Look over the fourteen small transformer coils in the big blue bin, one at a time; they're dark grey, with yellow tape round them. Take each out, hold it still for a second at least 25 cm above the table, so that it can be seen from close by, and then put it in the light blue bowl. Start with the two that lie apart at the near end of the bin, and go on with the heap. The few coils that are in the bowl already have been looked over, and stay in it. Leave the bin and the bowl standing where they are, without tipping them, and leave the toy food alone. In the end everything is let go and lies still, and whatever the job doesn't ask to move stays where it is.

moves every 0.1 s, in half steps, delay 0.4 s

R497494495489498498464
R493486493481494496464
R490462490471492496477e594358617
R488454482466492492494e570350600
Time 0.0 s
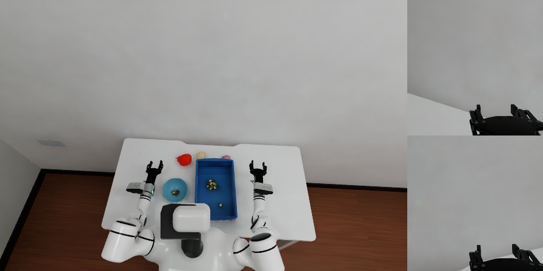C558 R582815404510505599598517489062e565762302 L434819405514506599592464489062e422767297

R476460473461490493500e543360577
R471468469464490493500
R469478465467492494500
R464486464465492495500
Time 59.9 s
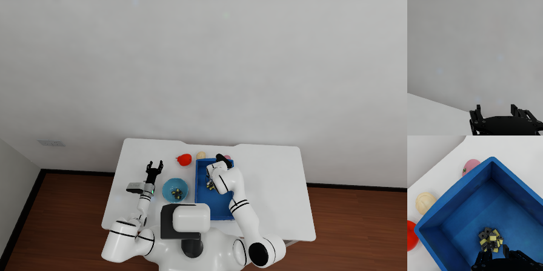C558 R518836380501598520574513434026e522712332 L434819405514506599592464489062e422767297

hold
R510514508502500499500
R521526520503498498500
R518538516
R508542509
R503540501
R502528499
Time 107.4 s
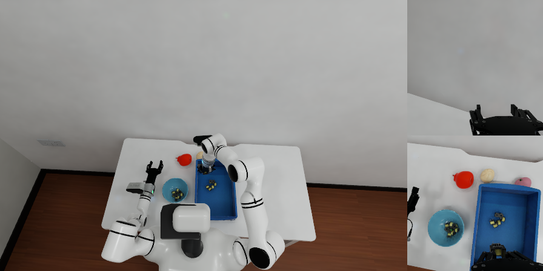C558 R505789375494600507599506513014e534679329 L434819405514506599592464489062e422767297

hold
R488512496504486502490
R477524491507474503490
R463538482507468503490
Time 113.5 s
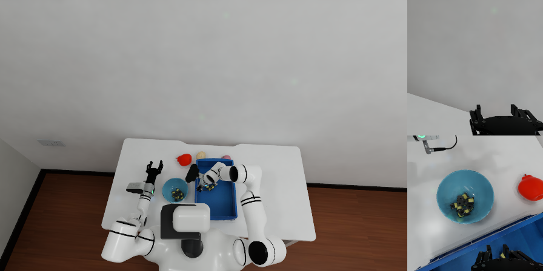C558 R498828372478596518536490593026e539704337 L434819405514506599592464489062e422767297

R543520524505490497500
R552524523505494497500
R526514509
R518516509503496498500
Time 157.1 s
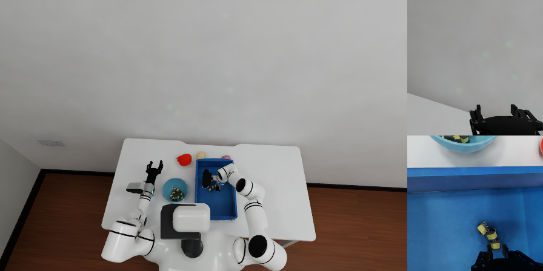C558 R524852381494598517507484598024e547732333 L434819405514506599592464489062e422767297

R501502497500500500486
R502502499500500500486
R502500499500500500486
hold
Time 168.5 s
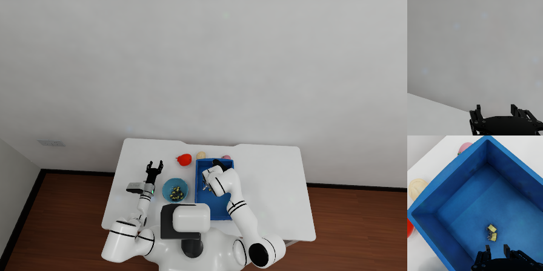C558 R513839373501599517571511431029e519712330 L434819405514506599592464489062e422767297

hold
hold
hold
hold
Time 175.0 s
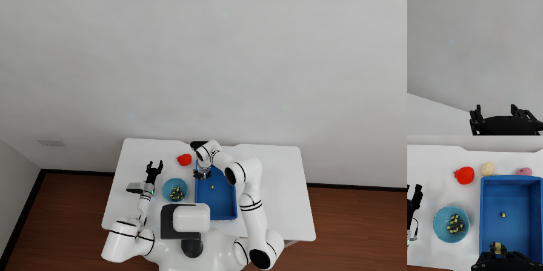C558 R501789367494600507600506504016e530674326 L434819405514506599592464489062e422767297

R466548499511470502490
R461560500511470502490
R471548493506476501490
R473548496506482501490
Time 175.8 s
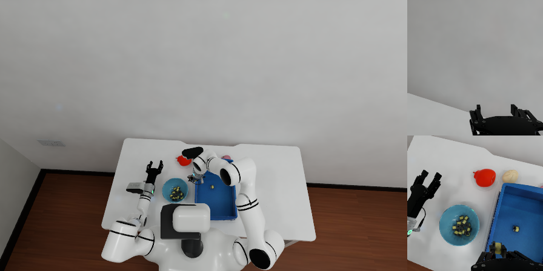C558 R492800369487598516595508529016e527680327 L434819405514506599592464489062e422767297

R470556501508480502490
R467570498507476500490
R483546497504486499490
R483546497504486499490
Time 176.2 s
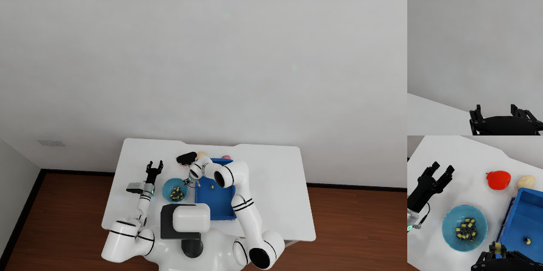C558 R485810370484597519591507542016e523688329 L434819405514506599592464489062e422767297

R475558502507480500490
R472572498507476500490
R486548493504486499490
R489542495506484501490
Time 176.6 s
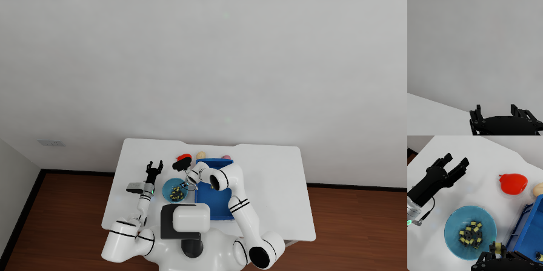C558 R479819371480595522584505554016e519698329 L434819405514506599592464489062e422767297

R485544503508476502490
R488548496506480501490
R493528493503490501490
R495524493
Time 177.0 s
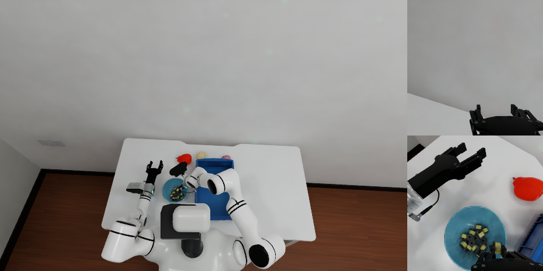C558 R474830373475594525575502566016e518709330 L434819405514506599592464489062e422767297

R494524499
R497528495
R497522492
R500514493
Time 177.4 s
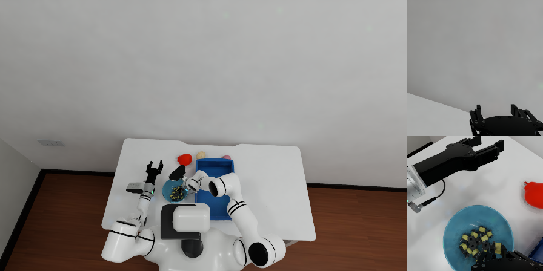C558 R472836373472593526569500573016e519716330 L434819405514506599592464489062e422767297

R499514496
R498516497
R498520494
R498518494
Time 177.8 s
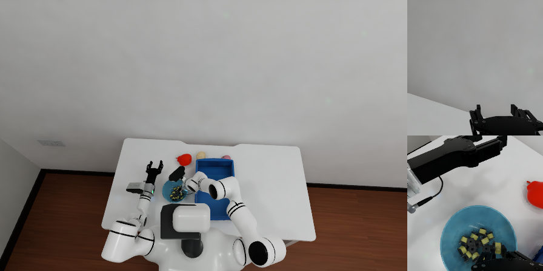C558 R471840373472593526569500573016e520722328 L434819405514506599592464489062e422767297

R500512493497500499514
R500506493497500499511
R501504494500498500508
R500502493
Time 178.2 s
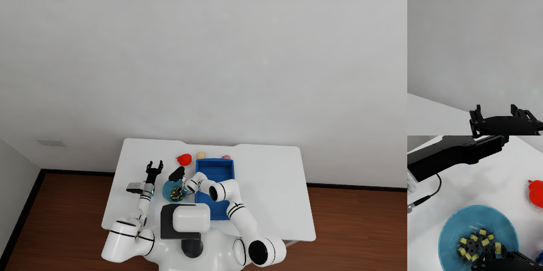C558 R471842374472592526568500573016e520725328 L434819405514506599592464489062e422767297

R502502496
hold
hold
R499502496
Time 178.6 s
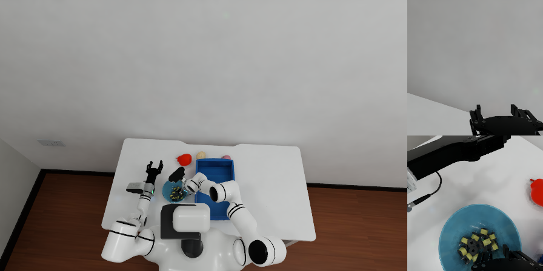C558 R471843373472593526568500573026e520726328 L434819405514506599592464489062e422767297

hold
hold
hold
R505484497
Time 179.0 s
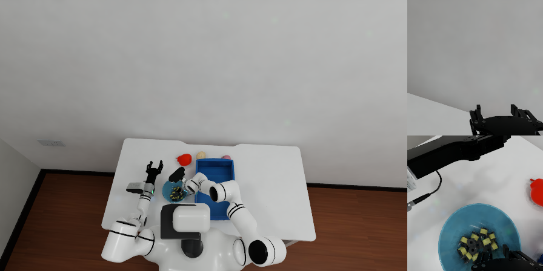C558 R471843373472593526568500573026e520725328 L434819405514506599592464489062e422767297

R509468496
R525448505
R539438507
R556444511499512498500
R562454513496522498500
R557466509496522498500
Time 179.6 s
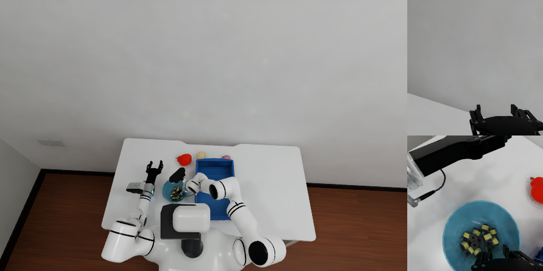C558 R473840371472593525568501574026e520720329 L434819405514506599592464489062e422767297

R560478510496522498500
R566486511496522498500
R564490509496522498500
R564498509494524499500
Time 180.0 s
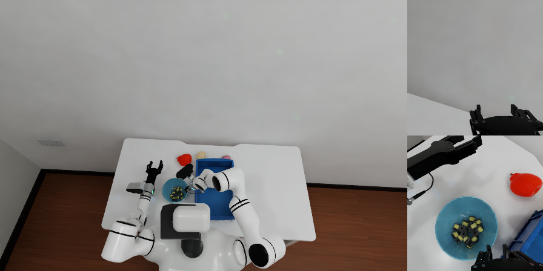C558 R484831371476594525575501567026e523706332 L434819405514506599592464489062e422767297

R568508511493524497500
R568510511493524497500
R560518510493526497500
R553522510493526497500
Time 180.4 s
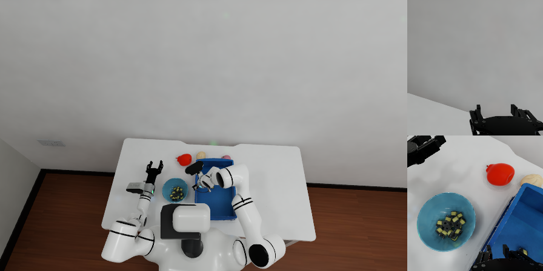C558 R497828373482595525584502554026e526701333 L434819405514506599592464489062e422767297

R545524506494520499500
R526516502497512499500
R518516502496514498500
R514520503496516498500
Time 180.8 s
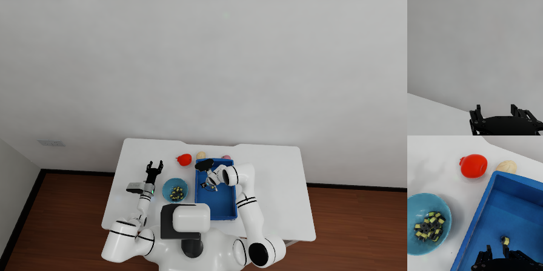C558 R511832375489597523593502537026e531703335 L434819405514506599592464489062e422767297

R517522500493516497500
R513520498494514499500
R507512500497510499500
R506512498497508499500
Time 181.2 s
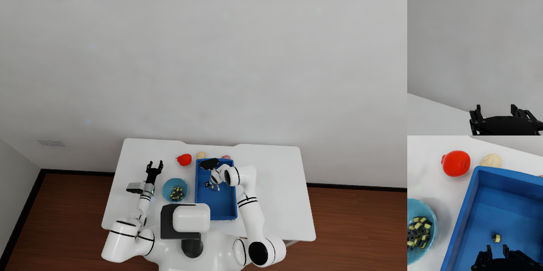C558 R515834376492597522596502529026e533706336 L434819405514506599592464489062e422767297

R503514501497510499500
R504516499496512498500
R503516498496512498500
R503512498497508499500
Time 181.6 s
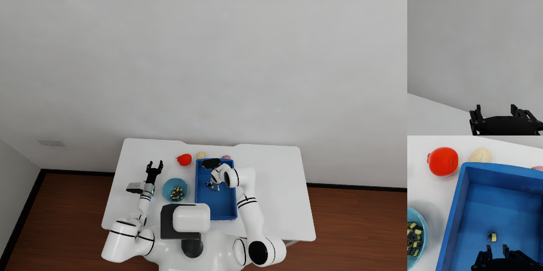C558 R517837377495598520598501520026e533709336 L434819405514506599592464489062e422767297

R501508497
R502504499
hold
hold
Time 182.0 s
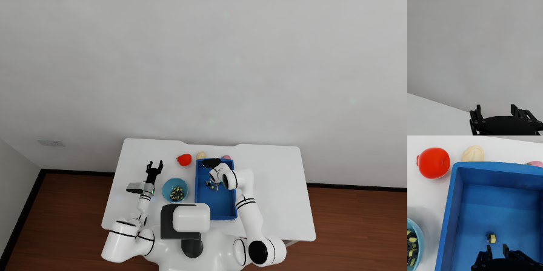C558 R518840377497598519599501513026e532713335 L434819405514506599592464489062e422767297

hold
R499518503
R498534508
R498528501
R499526498
R498528504
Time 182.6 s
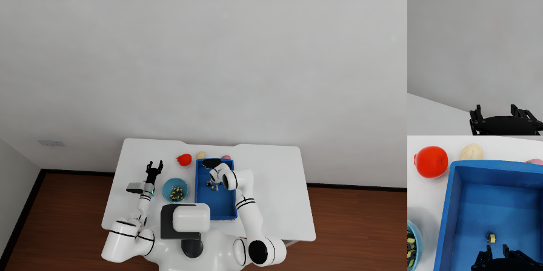C558 R518841377497598518599501512026e532714335 L434819405514506599592464489062e422767297

R498528501
R499524498
R500520500
R501518497
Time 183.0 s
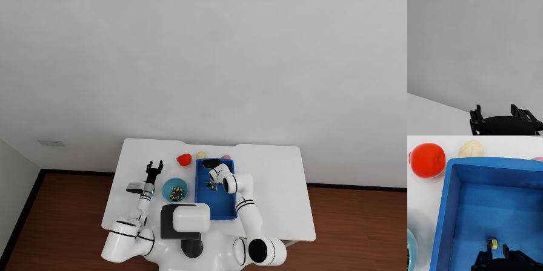C558 R517846379497598519599501512026e533721334 L434819405514506599592464489062e422767297

R501516497
R500516500
R500514500
R501510497499500498474
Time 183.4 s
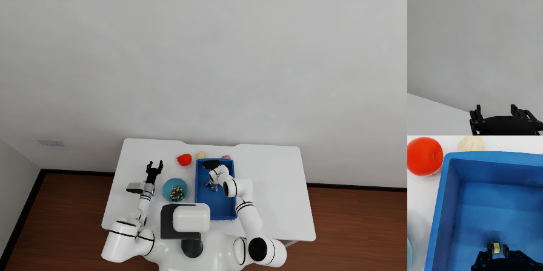C558 R517851380497598518599501512026e533728332 L434819405514506599592464489062e422767297

R501504497499500498474
R500502500500500500486
R502502499500500500486
R502500499500500500486
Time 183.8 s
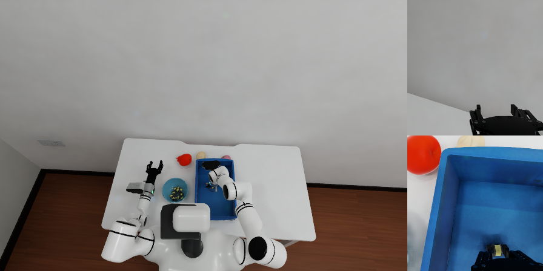C558 R517853380497598518599501512020e533732331 L434819405514506599592464489062e422767297

hold
hold
hold
R502488499
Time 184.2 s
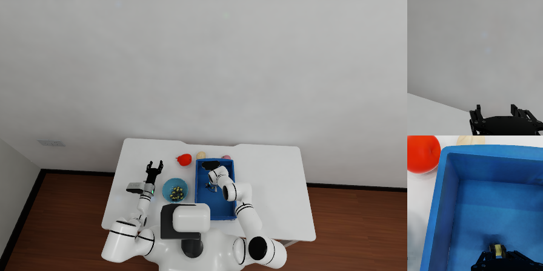C558 R517853380497598518599501512015e533733330 L434819405514506599592464489062e422767297

R501474497
R496448505503498501490
R494430509503496501490
R488408508500492500490
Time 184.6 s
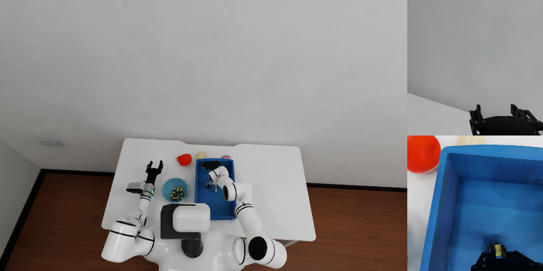C558 R517853379497598517599501512015e533731331 L434819405514506599592464489062e422767297

R483392507498488501490
R477384506499486503490
R476386504498488501490
R472386505498488501490
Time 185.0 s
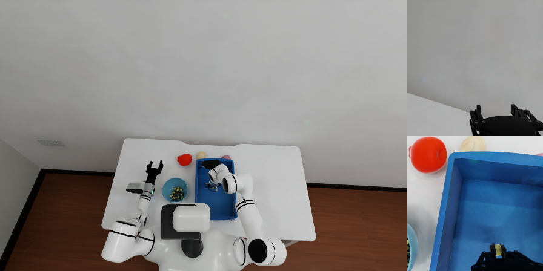C558 R517844377498599516599500514015e532718334 L434819405514506599592464489062e422767297

R466388504498488501490
R462390502498488501490
R460390501498486501490
R465406502498486501490
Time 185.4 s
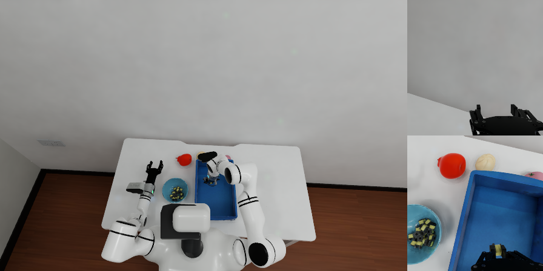C558 R513822376496599513597501524015e533698335 L434819405514506599592464489062e422767297

R467422505498488501490
R474440501498488501490
R476450500498488501490
R487472502498494501490
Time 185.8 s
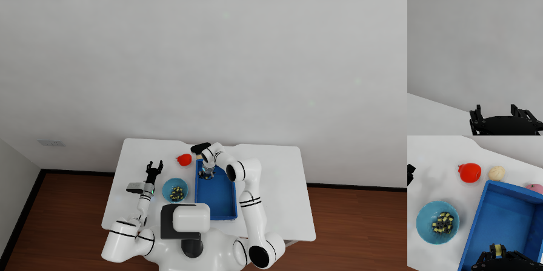C558 R506801375495599509594502533015e533685332 L434819405514506599592464489062e422767297

R493490505
hold
hold
hold
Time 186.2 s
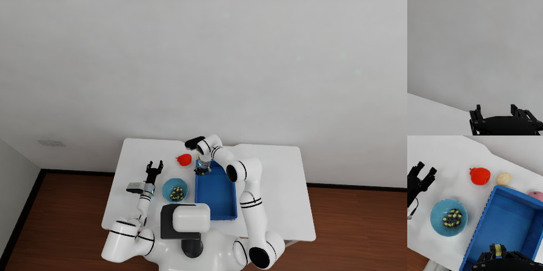C558 R501790374494600507591503541015e533681330 L434819405514506599592464489062e422767297

hold
hold
hold
hold
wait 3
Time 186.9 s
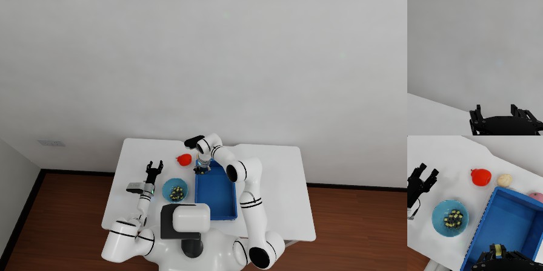C558 R501789375494600507591503541015e533681330 L434819405514506599592464489062e422767297

hold
hold
hold
hold
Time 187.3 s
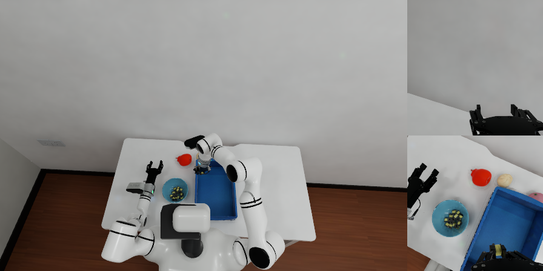C558 R501789375494600507591503541015e533681330 L434819405514506599592464489062e422767297

hold
hold
R487510495502494503490
R473522489506490508490
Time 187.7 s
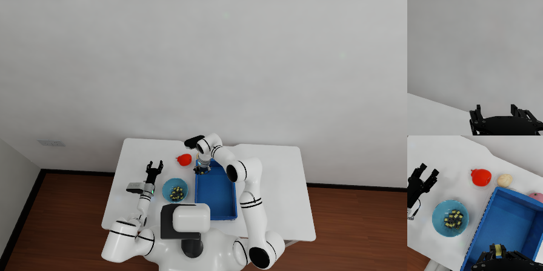C558 R501789375493600507591503541015e533681330 L434819405514506599592464489062e422767297

R463536482507488507490
R455542480507486507490
R464532483503488505490
R468536481503490505490
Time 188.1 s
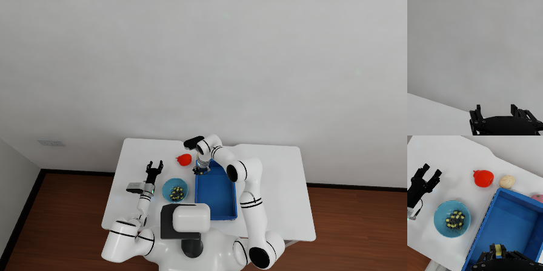C558 R499791374491599508590505544015e532681330 L434819405514506599592464489062e422767297

R460546481506492505490
R456552472503490505490
R455552477505488504490
R454554478505488504490
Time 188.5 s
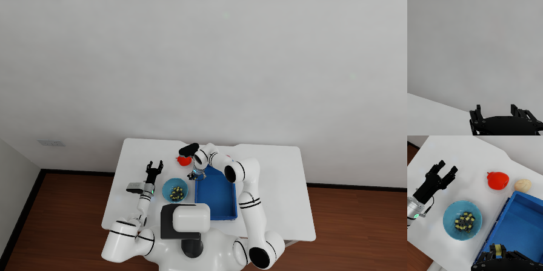C558 R490797371485598512586507551015e531682330 L434819405514506599592464489062e422767297

R457556476503488505490
R459556479503490505490
R459560479503490505490
R461560478505488504490
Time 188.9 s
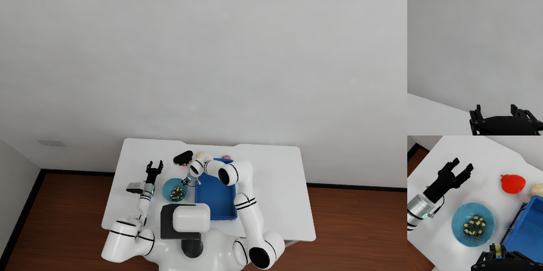C558 R481807368479597514582509557015e526688330 L434819405514506599592464489062e422767297

R464562479505488504490
R463564482505488507490
R466564482505490507490
R474560484503490505490
